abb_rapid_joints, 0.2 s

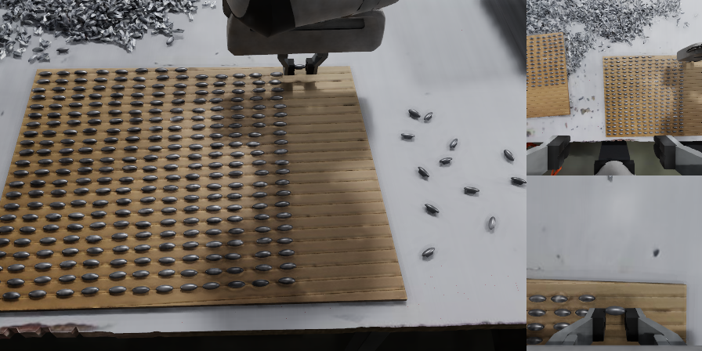R joints 11 30 3 -132 -5 161 61, 497 -95 32, -1 0 -100, 5 -100 0, 17. L joints 0 -39 0 -159 0 120 46, 329 234 317, 1 0 -100, -1 -100 0, 78. Camera -4 -14 499, 56 -4 -83, -3 -100 3
T_ROB_R: MoveAbsJ [11.1,29.8,3.3,-131.6,-5.0,160.5,61.0], vmax, fine, tool0;
T_ROB_R: g_MoveTo 17.5;
T_ROB_L: MoveAbsJ [0.4,-39.1,0.2,-158.6,-0.1,120.0,46.1], vmax, fine, tool0;
T_ROB_L: g_MoveTo 78.0;

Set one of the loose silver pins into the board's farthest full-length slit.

T_ROB_R: MoveAbsJ [11.5,31.0,3.0,-130.7,-5.2,161.3,61.3], vmax, fine, tool0;
T_ROB_R: g_MoveTo 15.3;
